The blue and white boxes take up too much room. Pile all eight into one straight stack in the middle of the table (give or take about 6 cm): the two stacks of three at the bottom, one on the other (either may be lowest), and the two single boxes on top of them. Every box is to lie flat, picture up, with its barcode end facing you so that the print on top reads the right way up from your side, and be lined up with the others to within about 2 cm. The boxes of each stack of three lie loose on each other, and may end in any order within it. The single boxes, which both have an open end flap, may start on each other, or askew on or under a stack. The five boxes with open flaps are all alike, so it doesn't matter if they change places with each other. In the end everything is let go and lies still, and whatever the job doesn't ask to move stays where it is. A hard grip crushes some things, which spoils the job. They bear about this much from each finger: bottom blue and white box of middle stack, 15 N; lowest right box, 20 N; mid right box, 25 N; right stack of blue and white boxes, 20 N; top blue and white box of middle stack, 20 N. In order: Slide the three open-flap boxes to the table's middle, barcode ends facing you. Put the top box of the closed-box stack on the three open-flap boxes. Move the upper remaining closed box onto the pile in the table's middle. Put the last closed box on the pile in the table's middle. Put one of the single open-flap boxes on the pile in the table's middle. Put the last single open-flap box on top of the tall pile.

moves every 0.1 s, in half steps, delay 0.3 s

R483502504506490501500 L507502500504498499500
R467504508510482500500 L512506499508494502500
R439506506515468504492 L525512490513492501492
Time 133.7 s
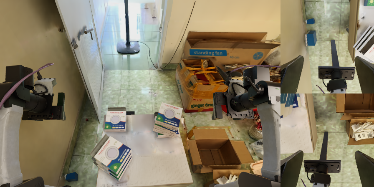C548 R593633339497590544600503500087 L415632337499589546600500502087

R416498505522458504492 L537506484520492501492
R402494500527452508489 L543504478523490501490
R398494500528448509493 L543504478524490500494
R399498502527448511491 L542510480523488501491
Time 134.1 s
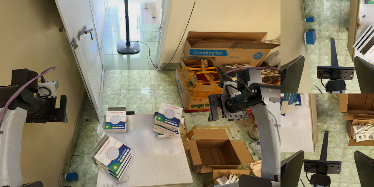C548 R588637340493590543600504508083 L417636336498589545600500503082

R399500505525448512494 L539512483522486500494
R397500506525448515491 L540512484522486500491
R396498504525448515494 L537510484523484498494
R396496501524446517491 L537510484523484498491
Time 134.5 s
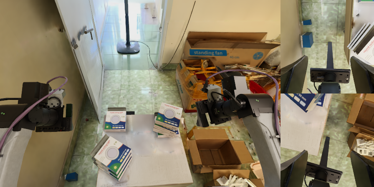C548 R573640338478586546594506533071 L425640330497586551600501503071

R396494501524446520494 L536510482523484498494
R395494500522446521491 L535512483523482498491
R394494498522446521494 L534514482523482498494
R391496498520444522490 L532512483525482497492
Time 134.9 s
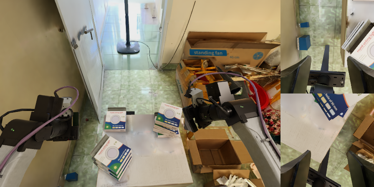C548 R557644337462582543582509556060 L433644325496583556600502504060

R393498496519444524493 L529512482525480497495
R394500498514444524491 L527512483525480495491
R392508499512444524494 L527512483525480495494
R391512498509442523491 L526512482525480495491
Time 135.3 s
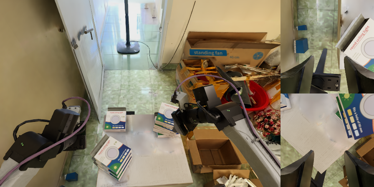C548 R543646336445576535564511576049 L440649320495579562600503504050

R392512495507442524494 L525512480527482493494
R392510492507442524491 L520516476525482495491
R394508491505442525493 L512518472525482495494
R393504489504442527490 L507518471525482497490
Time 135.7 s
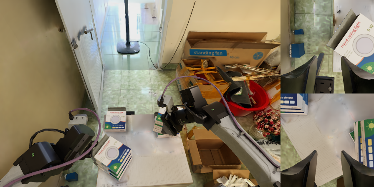C548 R528649335432570521542514590038 L448653315495573568600502505039

R394496491504444527493 L501520470523484498493
R395490492504444527491 L497520471524486500491
R399488492502446528494 L495522472524486503494
R406494487499448527490 L495524472524488503491
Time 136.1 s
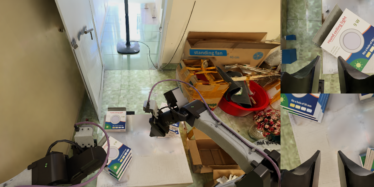C548 R514656333425566499516520597027 L456656310499566575600497504027

R411502481494448523493 L493522476526490502494
R416508478490450521491 L491522477526492502491
R418512477488452518494 L492520478526494502494
R434522478486460515489 L491520484522496504489
